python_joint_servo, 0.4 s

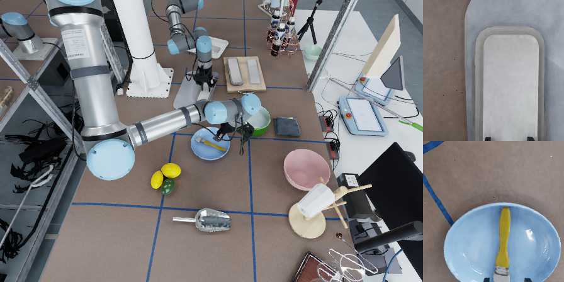R joints 60 -81 99 -101 148 49, 428 -480 120, -38 18 -91, -43 -90 0, 40. L joints -19 -147 -76 -92 -102 25, 345 -71 28, 0 0 -100, -98 20 0, 41. Camera 431 -1119 1007, -3 56 -83, 100 5 0
right.servo_j([1.051, -1.413, 1.730, -1.764, 2.577, 0.849])
right.gripper.move(0.040)
left.servo_j([-0.330, -2.570, -1.325, -1.604, -1.779, 0.431])
left.gripper.move(0.041)

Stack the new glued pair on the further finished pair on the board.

left.servo_j([-0.328, -2.570, -1.311, -1.617, -1.778, 0.429])
left.gripper.move(0.081)
